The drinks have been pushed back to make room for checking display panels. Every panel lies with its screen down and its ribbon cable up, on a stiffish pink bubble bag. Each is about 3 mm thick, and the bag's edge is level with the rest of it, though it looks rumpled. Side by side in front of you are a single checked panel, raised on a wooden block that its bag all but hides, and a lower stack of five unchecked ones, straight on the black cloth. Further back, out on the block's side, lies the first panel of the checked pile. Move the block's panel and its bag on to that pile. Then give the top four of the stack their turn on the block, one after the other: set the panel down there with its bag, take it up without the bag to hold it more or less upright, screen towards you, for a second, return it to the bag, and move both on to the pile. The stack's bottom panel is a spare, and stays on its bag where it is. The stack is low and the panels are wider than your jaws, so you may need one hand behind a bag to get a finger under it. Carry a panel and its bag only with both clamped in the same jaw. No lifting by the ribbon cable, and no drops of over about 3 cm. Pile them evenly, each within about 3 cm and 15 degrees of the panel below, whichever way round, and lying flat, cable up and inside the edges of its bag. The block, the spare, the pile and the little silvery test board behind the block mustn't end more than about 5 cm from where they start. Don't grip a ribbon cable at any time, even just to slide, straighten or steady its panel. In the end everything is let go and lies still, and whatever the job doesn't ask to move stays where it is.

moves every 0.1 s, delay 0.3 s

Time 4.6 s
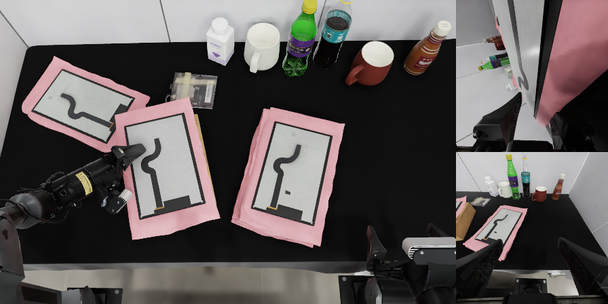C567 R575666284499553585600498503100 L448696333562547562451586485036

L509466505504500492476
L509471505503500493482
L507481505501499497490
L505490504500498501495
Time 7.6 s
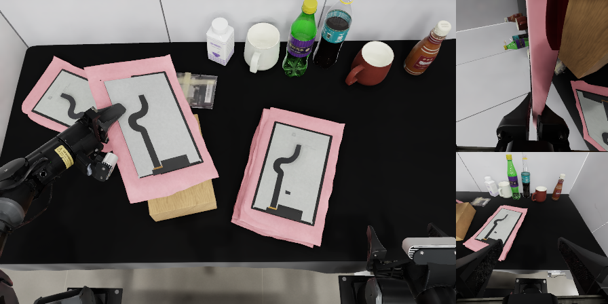C567 R575666284499553585600498503100 L440663348552527581463593493005

L422536537494471498495
L423542530493472498495
L430550521492475498495
L435555515491477498495
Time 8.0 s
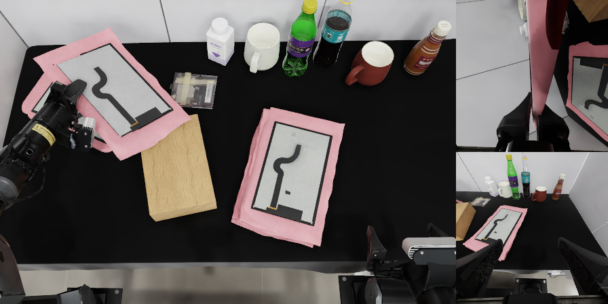C567 R575666284499553585600498503100 L419668361527528592470593481005

L451553507493483500495
L464548503494488501495
L480535500497494502495
L491525500
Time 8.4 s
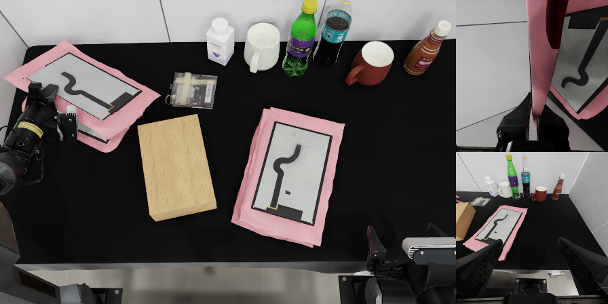C567 R575666284499553585600498503100 L395686368500537593483592464005

L497519498500500502514
L498518496499501502513
L499520495496501503535
L499523495493501504526
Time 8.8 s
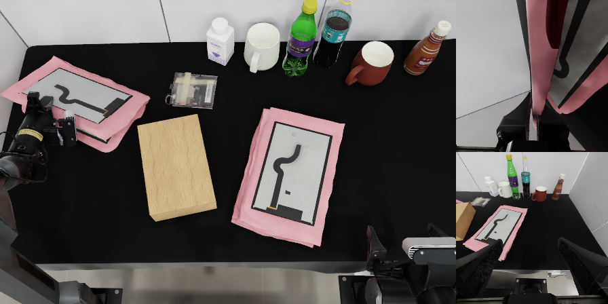C567 R575666284499553585600498503100 L391696368494539592485591460007

L501521497492501505540
L502520498491501505531
L500517493492501504518
L497515486494502503500
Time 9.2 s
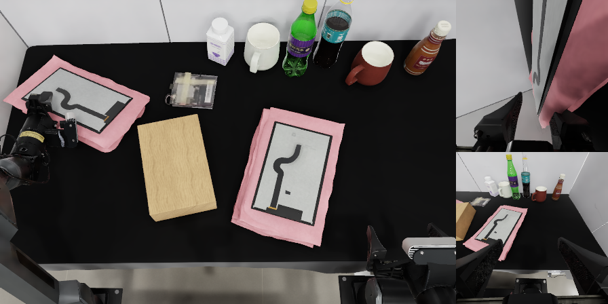C567 R575666284499553585600498503100 L390698368492540591484590459054

L492513477495502502500
L489511469495502502500
L488508465497502502500
L488506465498503502500
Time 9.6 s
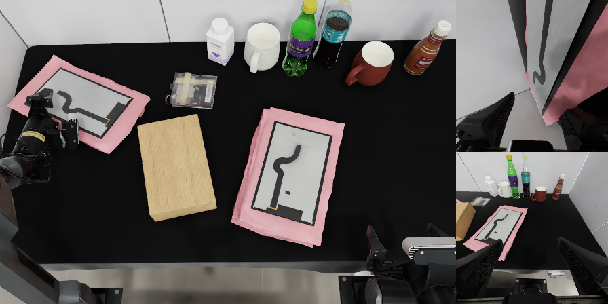C567 R575666284499553585600498503100 L389700367491543590483588456071

L491496470498503502500
L494487475498503501500
L499492483497503501500
L501503487495502501500
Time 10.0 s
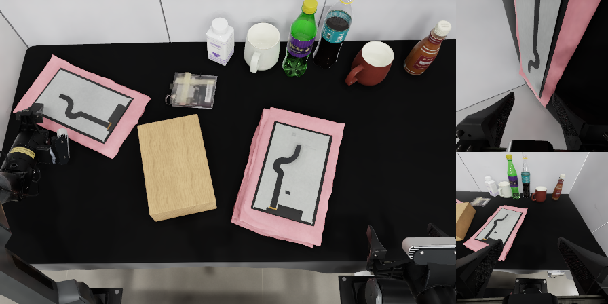C567 R575666284499553585600498503100 L384700357491544590482588456072

L502512490494502501500
L501514491494501501500
L501514491494501501500
L501514491494501501500
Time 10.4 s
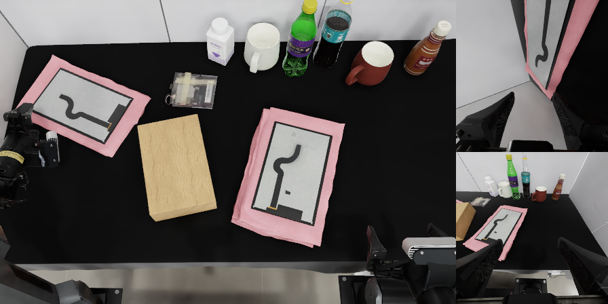C567 R575666284499553585600498503100 L383694355492541591482589458072

L501511493495501501500
L501507496
L500503498
hold
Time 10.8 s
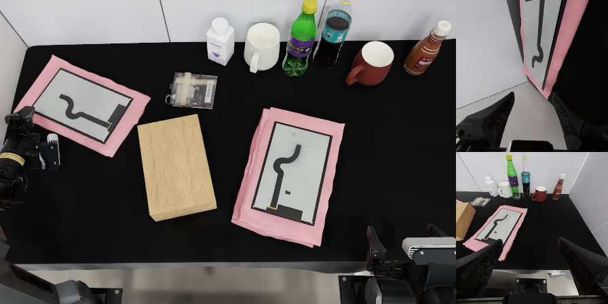C567 R575666284499553585600498503100 L383696353493544589481587455072

hold
hold
hold
R510493511499502494500 L503484497503497500500
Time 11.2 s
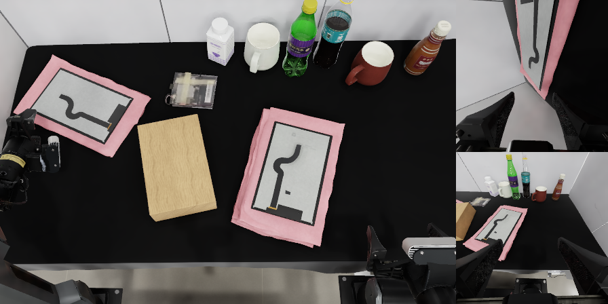C567 R575666284499553585600498503100 L383697352493546589481586454072

R520485523497504489500 L506469494506495499500
R538473539500507476500 L527455497507491489507
R552462550504508464500 L547450501507489479507
R556458554505505456500 L565457505503488468507
R552457553505501452500 L573466506500489461500
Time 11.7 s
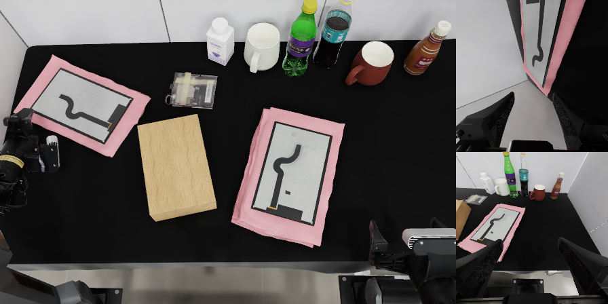C567 R579664290506556582599489500100 L386690351489542590483588456075

R542460552503495451500 L578477506495490457506
R533463551501491451500 L580480508493492455500
R521471550498486453500 L582484508490492456505
R513478550496483454500 L583487506487493456500
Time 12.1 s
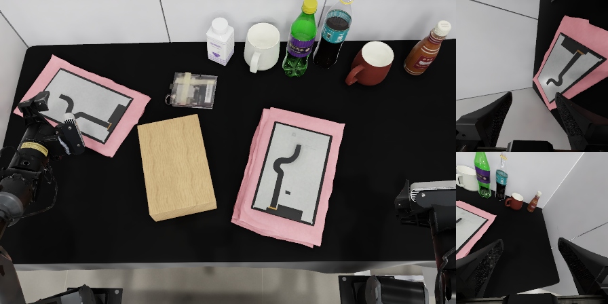C567 R595653307533542584583445495100 L409678353495544590521588458083

R502488549494479456500 L585491504483494458506
R494497548493476458500 L586495502480494459500
R485510545491472462500 L587500500476494462506
R479522541489470464500 L587503497473494464500
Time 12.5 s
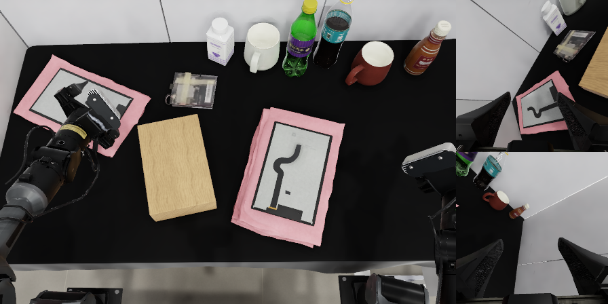C567 R601647321537528589551414506100 L433674356509552585556568453088

R472535534487466468500 L588505494471494466505
R466544528486464471500 L588507491469495468500
R460552518486461477500 L588508488468495471500
R456558510486459480500 L588509485466495473500
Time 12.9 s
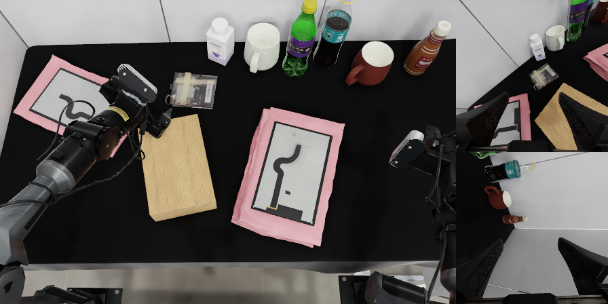C567 R596649335521523595506403522100 L460674357528563572580526446095

R452562496487456486500 L587512481465495475500
R449563485488455490500 L586515479464496477500
R450557473490456496500 L581522477463497481500
R451552466492459501500 L576527475463498485500
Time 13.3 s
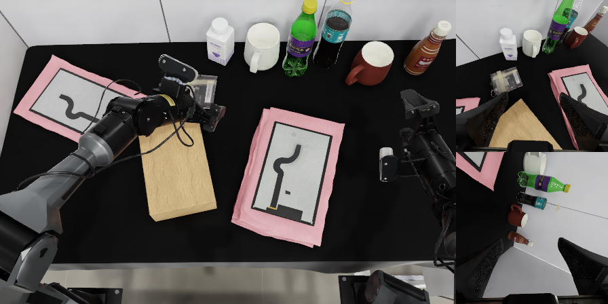C567 R582669341483539591464412531100 L492677354549573548584476452097

R462542468494469504500 L557533478470498491500
R471534473496477505500 L540536483477499496500
R484520484498488503500 L524530487486500499500
R492510491499494502500 L516523490492502501500
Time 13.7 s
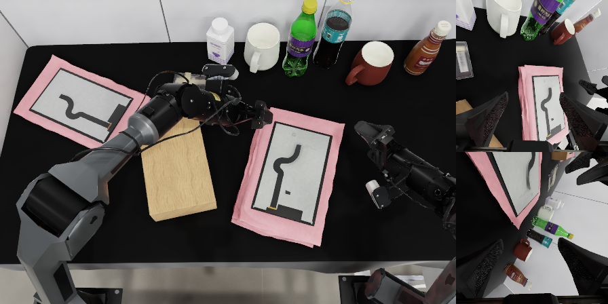C567 R568686332447548570450416519100 L515686348561576521579445472097

R496504495 L513514490496502500500
R497503496 L512509490497503500500
R497503497 L510505493
R497503497 L508503495
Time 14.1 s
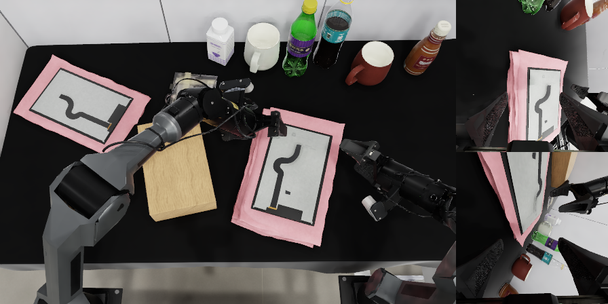C567 R565691328440548564449415515100 L520696344560579511579443479097

R498502497 L507500497
R499501498 L506499498
L506499498
L506499498
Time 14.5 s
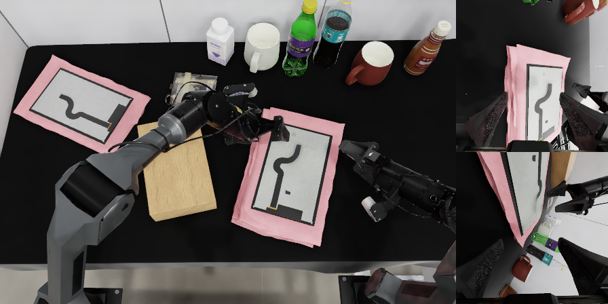C567 R564691328439547564450415515100 L521697343560580510579443479097

L505499498
L503499499
hold
hold
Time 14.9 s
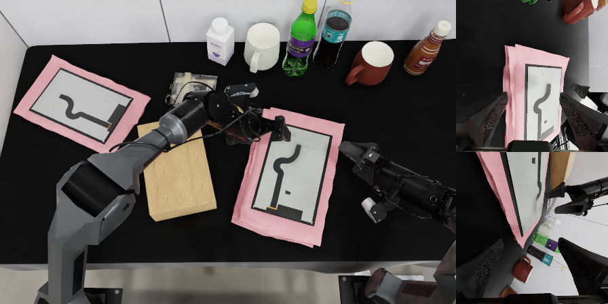C567 R564691328439547563450415516100 L523697343560579509579442479097

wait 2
R499504501 L503502497
R497508501 L505504494500502500500
R496512502 L506507492499502501500
R496512503 L506509492
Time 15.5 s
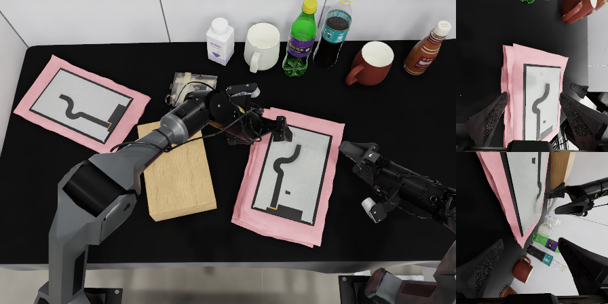C567 R564692327438547563450415516100 L523697342561579509579442479097

R498511503 L505510492499502502500
R500510503 L504509493
R501507503 L506508495
R501505502 L510508494
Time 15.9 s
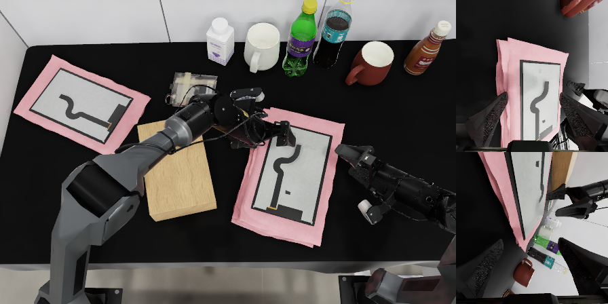C567 R562695327437547563451414515100 L525699340560579506578442477097

R501503502 L513507493
R501502502 L516506492
R502502502 L512504493
R502502502 L509504494
